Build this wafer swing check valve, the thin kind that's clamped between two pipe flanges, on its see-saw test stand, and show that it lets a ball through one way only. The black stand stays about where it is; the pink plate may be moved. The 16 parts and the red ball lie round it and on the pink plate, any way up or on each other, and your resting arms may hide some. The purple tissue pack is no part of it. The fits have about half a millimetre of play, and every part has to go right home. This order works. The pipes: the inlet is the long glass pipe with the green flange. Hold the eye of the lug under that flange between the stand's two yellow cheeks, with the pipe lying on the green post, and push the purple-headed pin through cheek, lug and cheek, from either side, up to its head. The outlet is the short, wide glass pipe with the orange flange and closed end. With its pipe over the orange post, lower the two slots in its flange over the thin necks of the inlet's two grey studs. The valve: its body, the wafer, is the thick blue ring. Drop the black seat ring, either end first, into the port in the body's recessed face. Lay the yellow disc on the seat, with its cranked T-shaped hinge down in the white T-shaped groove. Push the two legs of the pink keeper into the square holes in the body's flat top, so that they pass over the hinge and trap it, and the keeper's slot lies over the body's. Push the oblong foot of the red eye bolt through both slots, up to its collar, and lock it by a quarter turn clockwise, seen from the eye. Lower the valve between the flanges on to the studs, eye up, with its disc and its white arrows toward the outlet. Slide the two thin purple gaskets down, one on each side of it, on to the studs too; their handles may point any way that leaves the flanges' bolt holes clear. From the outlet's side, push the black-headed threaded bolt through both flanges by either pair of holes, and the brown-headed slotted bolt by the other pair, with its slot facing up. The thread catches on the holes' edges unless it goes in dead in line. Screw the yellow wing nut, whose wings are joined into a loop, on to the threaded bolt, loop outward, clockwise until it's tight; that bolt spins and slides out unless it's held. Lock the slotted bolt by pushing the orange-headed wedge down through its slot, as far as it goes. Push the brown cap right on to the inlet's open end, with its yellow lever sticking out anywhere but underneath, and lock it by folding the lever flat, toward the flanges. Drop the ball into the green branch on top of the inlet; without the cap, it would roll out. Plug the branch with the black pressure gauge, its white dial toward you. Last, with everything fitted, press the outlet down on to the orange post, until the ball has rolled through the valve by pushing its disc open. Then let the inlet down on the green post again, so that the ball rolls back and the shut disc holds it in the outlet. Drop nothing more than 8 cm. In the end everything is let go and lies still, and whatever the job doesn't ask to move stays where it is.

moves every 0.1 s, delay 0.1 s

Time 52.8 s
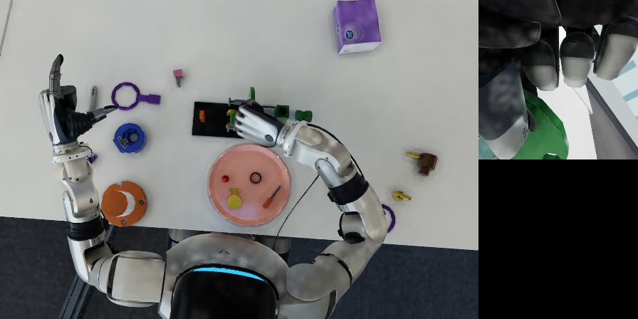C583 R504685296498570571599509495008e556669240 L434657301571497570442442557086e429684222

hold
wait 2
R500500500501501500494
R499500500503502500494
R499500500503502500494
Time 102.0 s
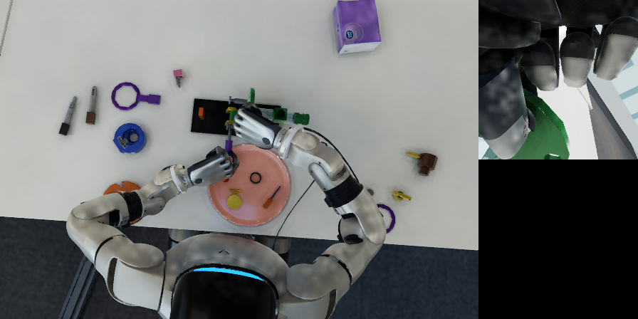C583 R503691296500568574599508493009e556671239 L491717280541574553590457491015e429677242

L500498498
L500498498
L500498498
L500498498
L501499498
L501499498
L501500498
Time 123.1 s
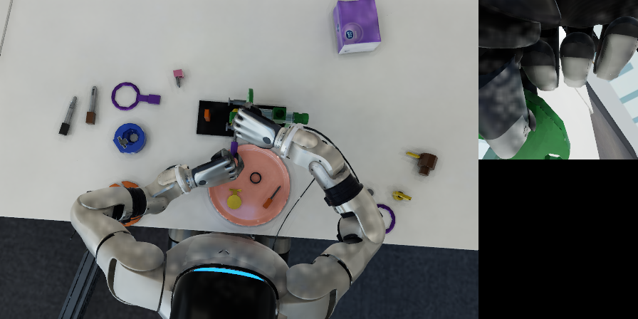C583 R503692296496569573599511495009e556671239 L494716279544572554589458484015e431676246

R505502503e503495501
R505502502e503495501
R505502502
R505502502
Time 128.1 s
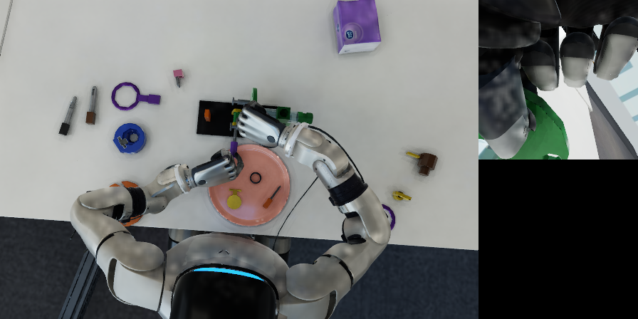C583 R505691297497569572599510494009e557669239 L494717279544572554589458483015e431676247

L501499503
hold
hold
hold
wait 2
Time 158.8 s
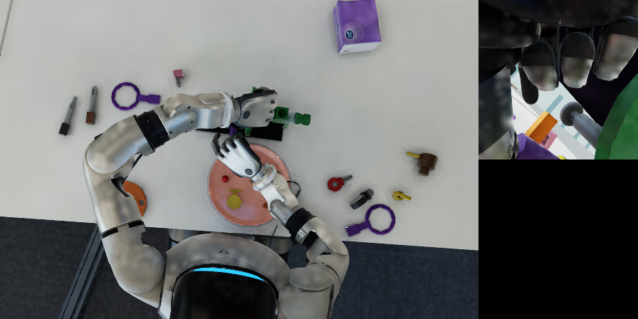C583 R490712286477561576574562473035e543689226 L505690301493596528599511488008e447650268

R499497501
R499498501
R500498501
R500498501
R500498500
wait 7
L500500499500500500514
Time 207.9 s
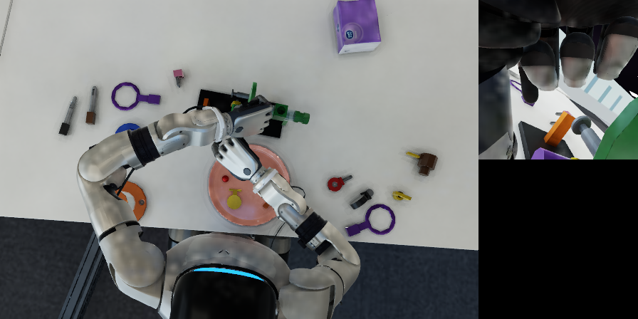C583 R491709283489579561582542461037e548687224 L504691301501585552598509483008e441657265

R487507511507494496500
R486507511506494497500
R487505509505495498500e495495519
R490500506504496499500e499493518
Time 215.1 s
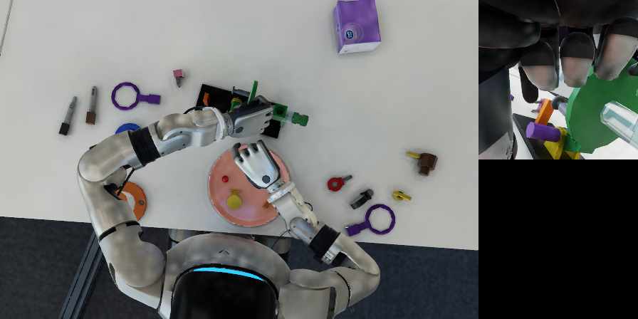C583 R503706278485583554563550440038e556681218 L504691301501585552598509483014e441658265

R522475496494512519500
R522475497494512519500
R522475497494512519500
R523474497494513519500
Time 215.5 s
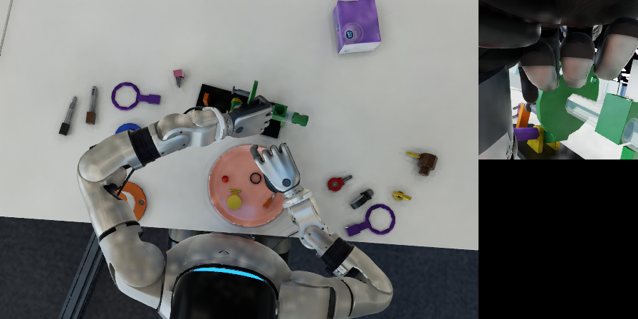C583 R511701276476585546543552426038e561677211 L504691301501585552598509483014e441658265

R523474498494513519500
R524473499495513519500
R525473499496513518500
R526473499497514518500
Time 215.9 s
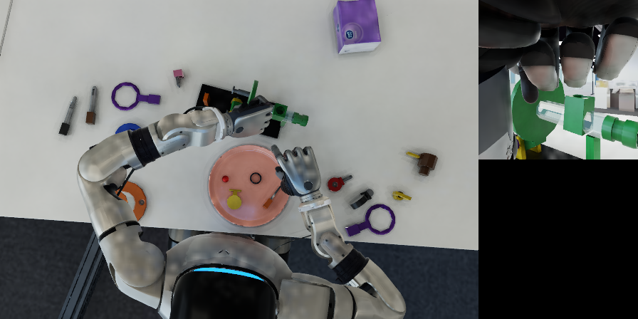C583 R520695274466585541520549415038e564672206 L504691301501585552598509483014e441658265

R527472500498514518500
R529471502500515518500
R530469502501515518500
R531468503504515517500
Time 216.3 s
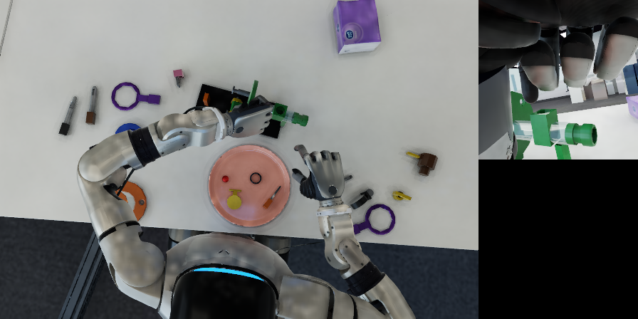C583 R530688273456579542495545411038e565666199 L504691301501585552598509483014e441658265

R533467504506515516500
R534466506509516515500
R536466506510517514500
R537467507512516513500
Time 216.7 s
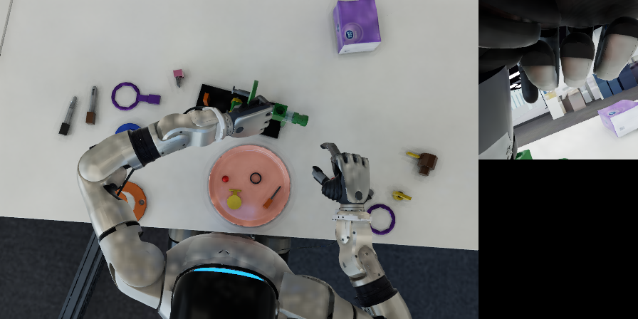C583 R541680273450568553471544415038e564663193 L504691301501585552598509483014e441658265

R537468507514515513500
R538469507515514512500
R538469507516514512500
R539468509517512511500
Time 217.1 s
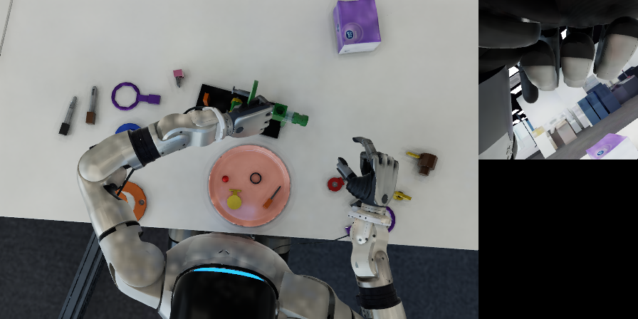C583 R553670276450551570450549428038e561667191 L504691301501585552598509483014e441658265

R539468511518512511500
R541466515517510512500
R542464519517509513500
R530476513511506508500
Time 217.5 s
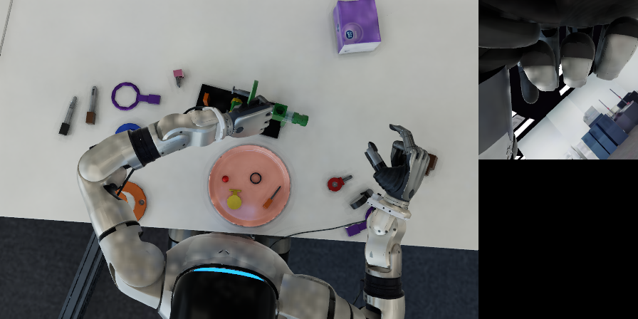C583 R565659281452529583436553445038e561671196 L504691301501585552598509483014e441658265

R518490504505505504500
R507498499501503501500
R505497499
R504497499
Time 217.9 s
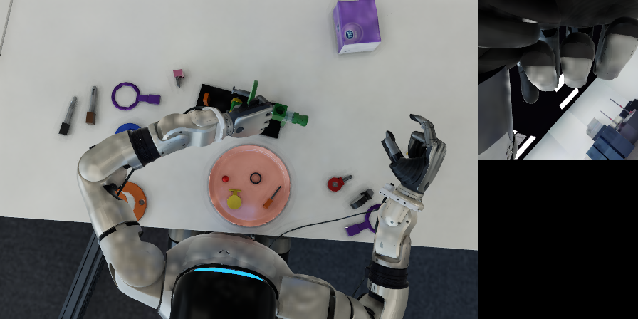C583 R570656283453521586432553450038e562673200 L504691301501585552598509483014e441658265

R504496499
R503496499
R502497499
R500498499
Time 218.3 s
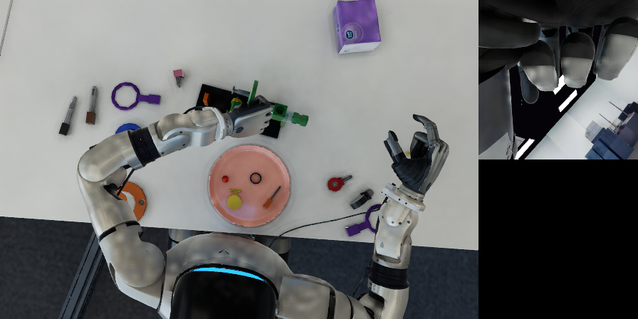C583 R571655283455520587431553452038e562673200 L504691301501585552598509483014e441658265

hold
hold
hold
hold
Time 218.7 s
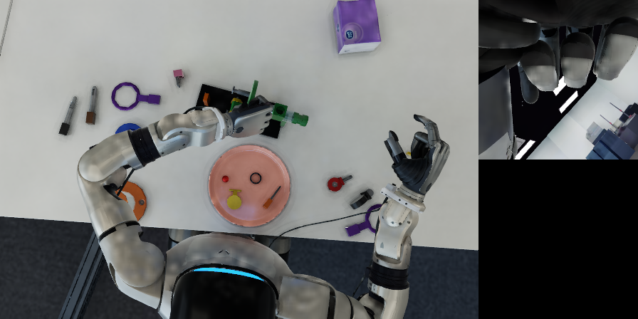C583 R571655283455520587431553452038e562673200 L504691301501585552598509483014e441657265

L499490492499500500500
L499479485498500500500
L499483473490497497500
L501494467484494495500
L500505467479491494500
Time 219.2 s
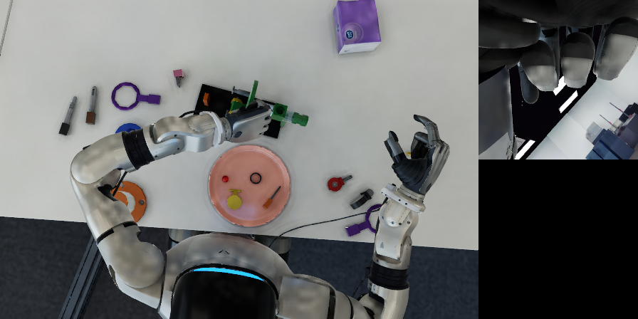C583 R571655283455520587431553452038e562673200 L503687296500588547599508486014e439656264

L501508470479491494500
L500511473478491495507
L500512475478491495507
L501514477478491495509
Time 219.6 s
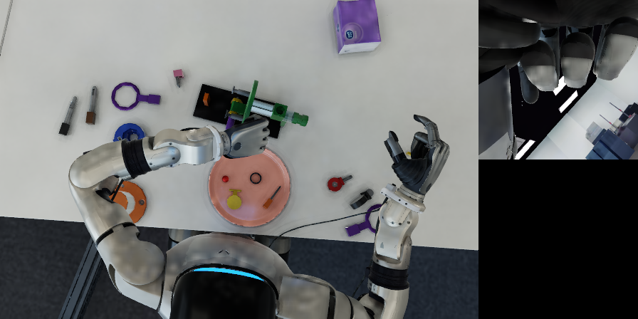C583 R571655283455520587431553452038e562673200 L502691285501598521600500498018e437660261

L501514477478491495506
L502515479478491495508
L503515480478492495507
L504516481478492495508
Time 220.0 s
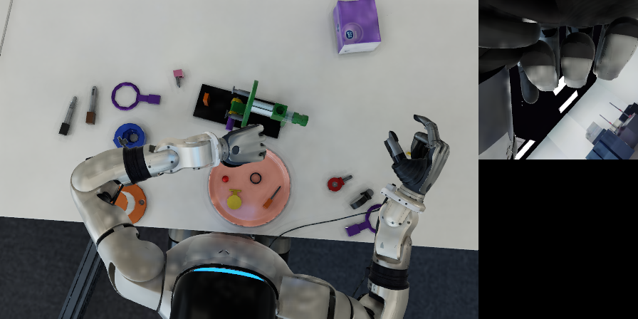C583 R571655283455520587431553452038e562673200 L502696279504600499600496508025e436664260

L503517483478492496506
L503518484477492496508
L503519485477492496507e503518492
L504520485477492496505e504518491
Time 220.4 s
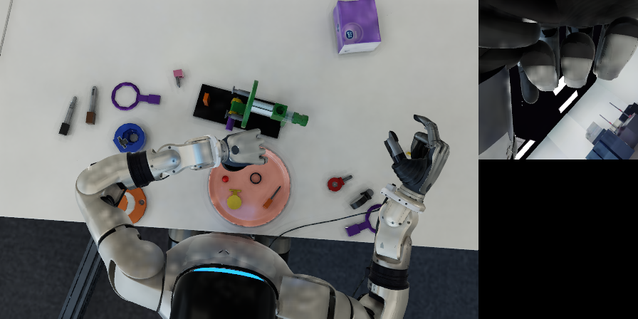C583 R571655283455520587431553452038e562673200 L503702273510596474598495520033e436668258

L504519487477493495500
L504518491478493495500
L505517492480494495500
L505513493485496496500
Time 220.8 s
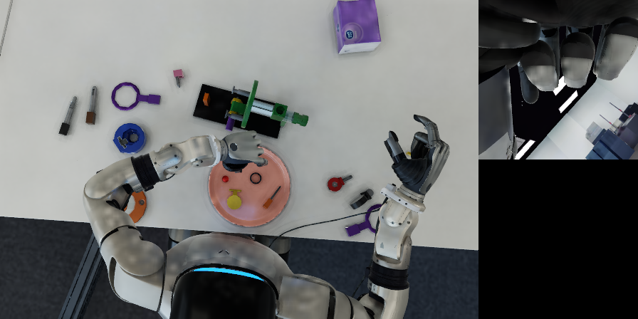C583 R571655283455520587431553452038e562673200 L504709270518586452595497531034e438673255

L504511494488497497500
L503510495490498497500
L503510496490499497500
L503509496491499498500
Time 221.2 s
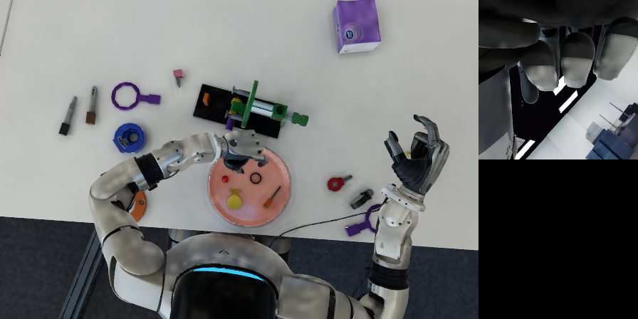C583 R571655283455520587431553452038e562673200 L505713271524579443593499537034e440675255

L504509495491499498500
L504508496491499497500
L503506495493500498500
L502503495496501498500
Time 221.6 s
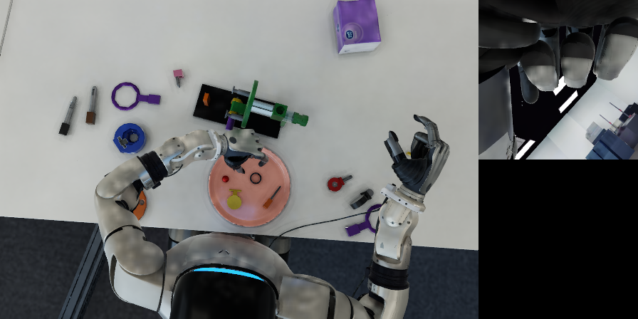C583 R571655283455520587431553452038e562673200 L505716271526573437592501539034e441677255

L503500495
L503500494
L503500494
L503499494
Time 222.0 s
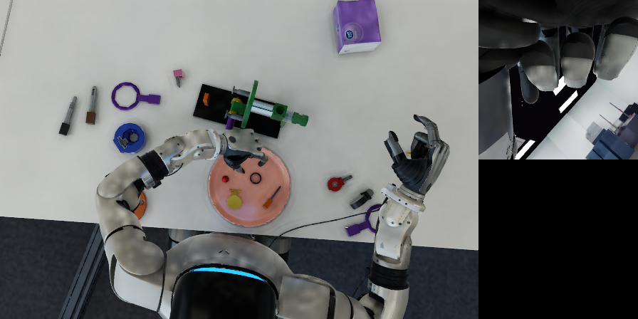C583 R571655283455520587430553452038e562673200 L505717271527572436592501540034e442677255

L502499495
L502500497
hold
hold
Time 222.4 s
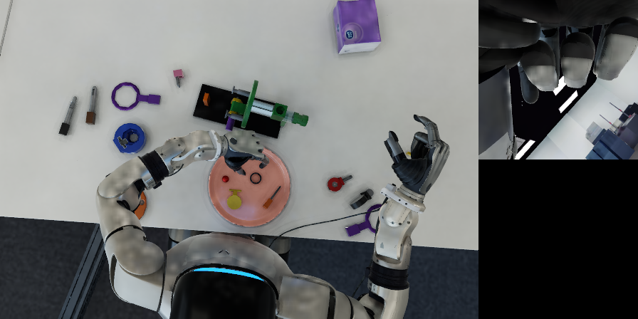C583 R571655283455520587430553452038e562673200 L506716270527571435592500538034e442677255

hold
hold
L501503496
L502506494500499501500
L503507493
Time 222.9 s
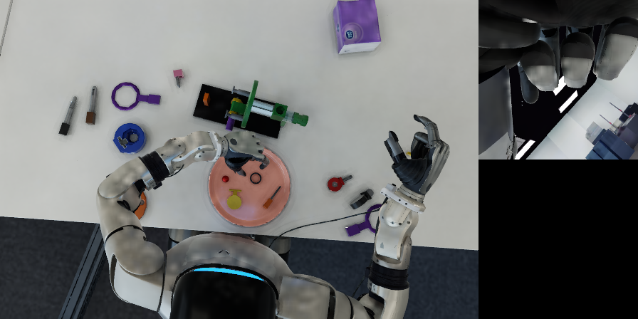C583 R571655283455520587430553452038e562673200 L506717269527571435592500539034e442677255

L503506494
L502506495
L502507495
L502507495
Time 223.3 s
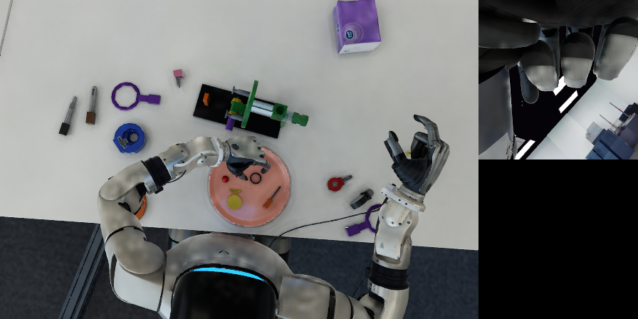C583 R571655283455520587430553452038e562673200 L507719267528570435592501540034e442679254

L502506496
L501504498
L500502499
L499502500500500501464
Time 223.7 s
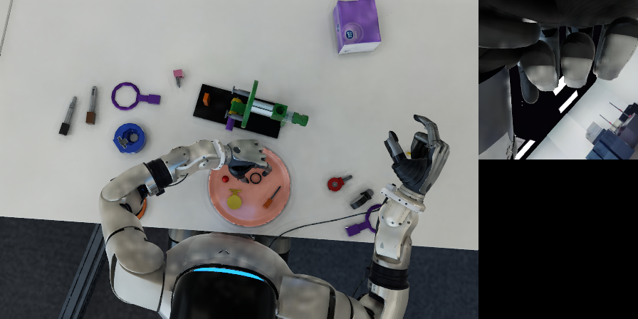C583 R571655283455520587430553452038e562673200 L508720265528571435592501539034e443680253

L500501500500500501464
L500501500501501501478
L499501500501501501478
L499501500501501501478
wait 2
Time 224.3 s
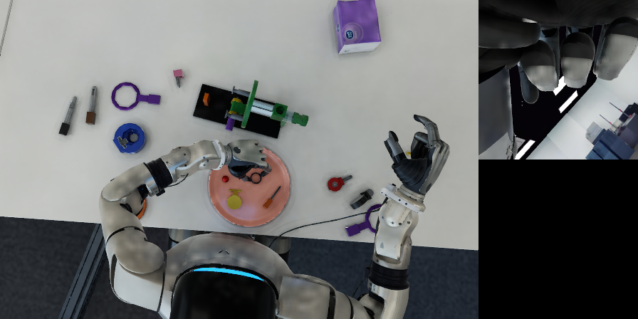C583 R571655283455520587430553452038e562673200 L508720265527571435592501539025e443680253

hold
hold
L499486499500499500490
L499472499
L496465501498491496490
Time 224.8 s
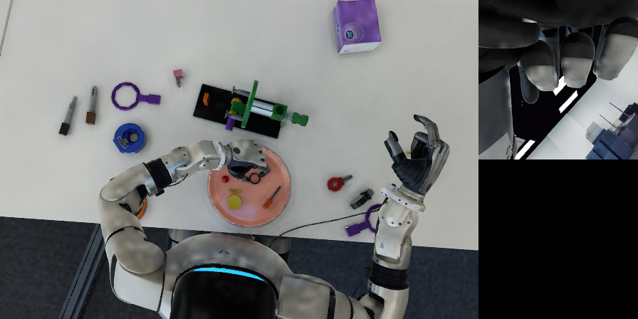C583 R571655283455520587430553452038e562673200 L507719265525572435592503539025e442679253

L494466502497484493490
L488473507497479492490
L486476511497478492490
L482481515498477492490
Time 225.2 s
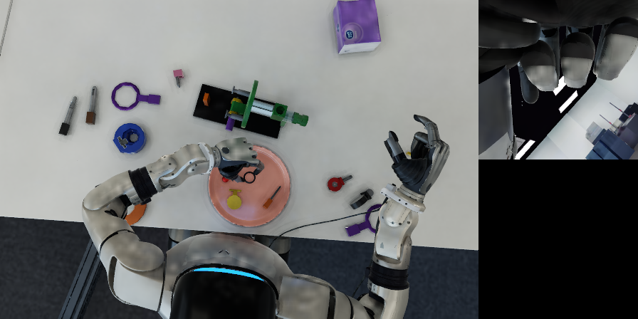C583 R571655283455520587430553452038e562673200 L503710265539569438584501554025e434677248

L479484517498477493490
L475487519499476494490
L472489520499476495490
L467491520500476496490
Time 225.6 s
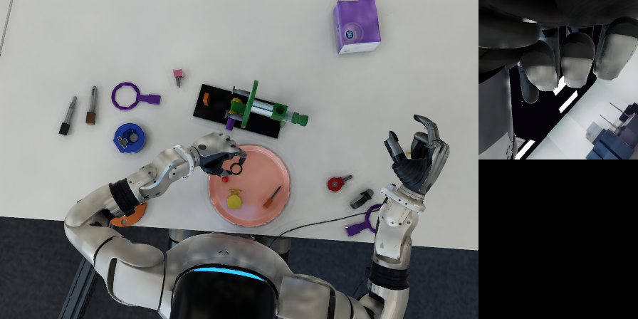C583 R571655283455520587430553452038e562673200 L493707270560564451563499577025e427675240

L464493520500477497490
L476493515501485497490
L476495514501485498490
L471497515501483498490
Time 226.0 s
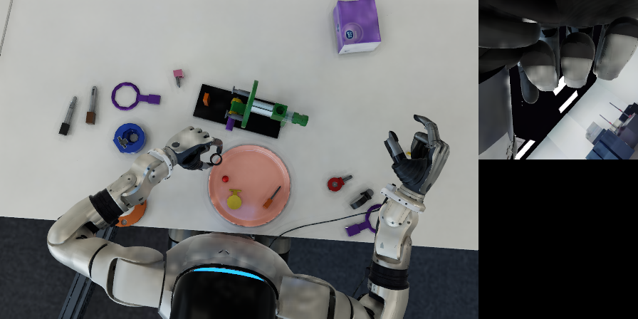C583 R571655283455520587430553452038e562673200 L484706274569562463547499588025e422672235

L472499513500485499490
L470497514501485500490
L466499514501484501490
L466500513501484501490e494494485
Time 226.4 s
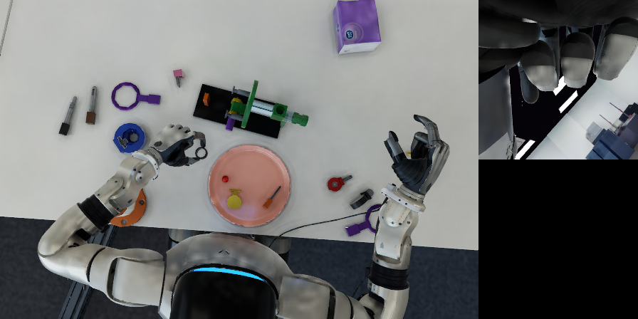C583 R571655283455520587430553452038e562673200 L475707278574562475531501595025e419670230

L466500514502484501490e496495486
L462500515502483501490
L462500513502485502490
L461500513502484502490
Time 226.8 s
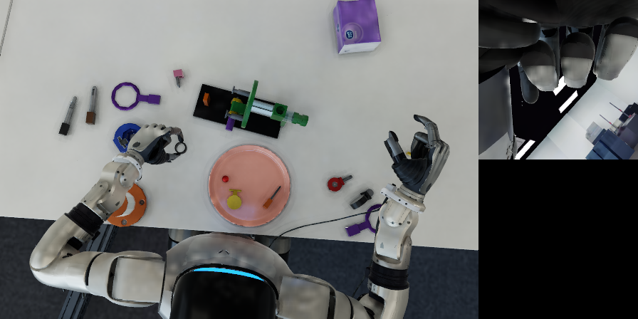C583 R571655283455520587430553452038e562673200 L463709281576564488513502599025e418667226

L460501512502484503490
L460501512501484504490
L460501511502485504490
L462501510502486504490
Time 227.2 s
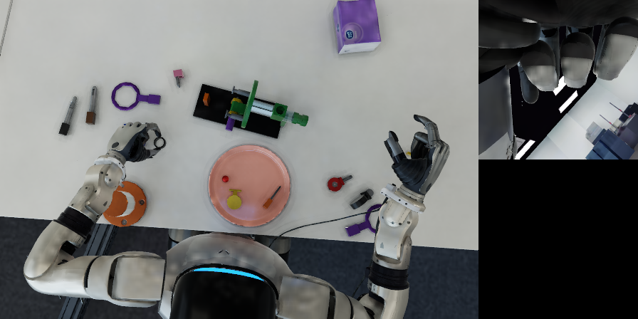C583 R571655283455520587430553452038e562673200 L451710284575566501496502600025e417665223

L465502509502488504490
L471500508502490503490
L477499506501492503490
L482501505501494502490
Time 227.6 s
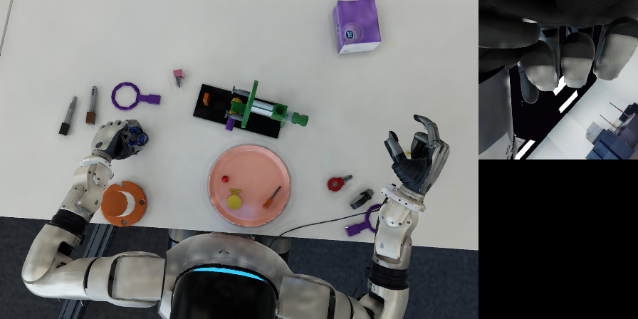C583 R571655283455520587430553452038e562673200 L442711286572569511484501599025e416665222

L484502505501495502490
L486504505501495502490
L489504504501496502490
L490504503501496502490
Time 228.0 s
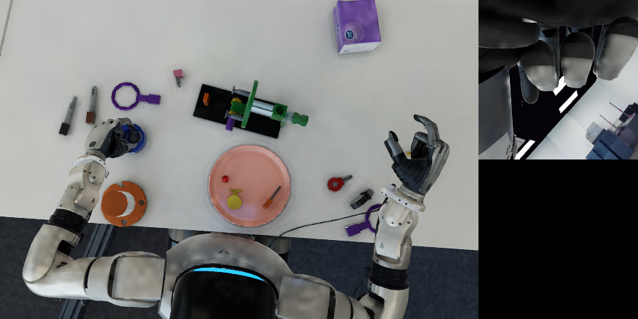C583 R571655283455520587430553452038e562673200 L438713287570570514479501598025e416665222

L488504503501496502490
L488504503501496502490
L491502502501498502490
L494501501
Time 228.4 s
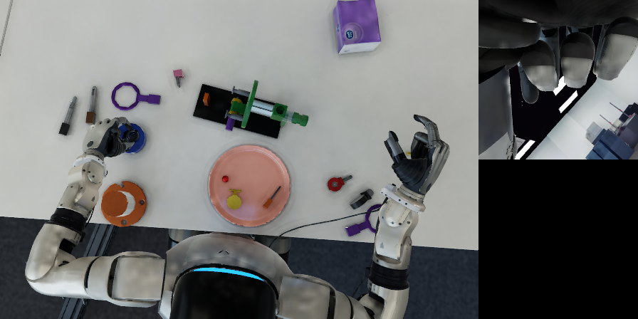C583 R571655283455520587430553452038e562673200 L435714288569570517475501597025e417666222

L496499501
L495499501
L496499501
L496499501
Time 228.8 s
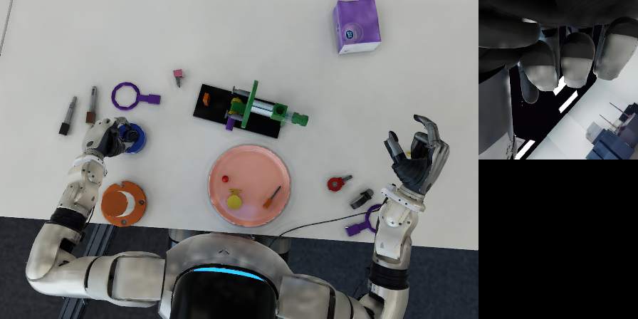C583 R571655283455520587430553452038e562673200 L435714288569571517475501597025e417666222

L496499501
L497499500
L498499500
hold
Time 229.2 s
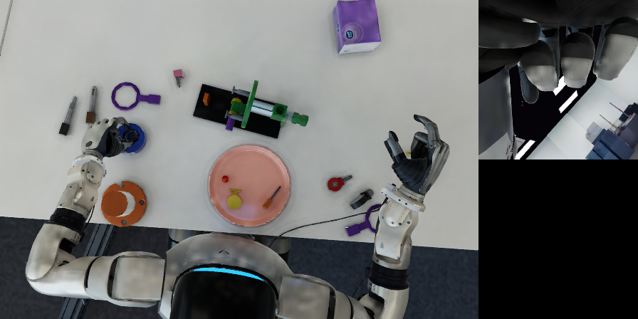C583 R571655283455520587430553452038e562673200 L434715288568571517475500597025e417666222

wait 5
L500501501
L500503502
L500504501
L501506499
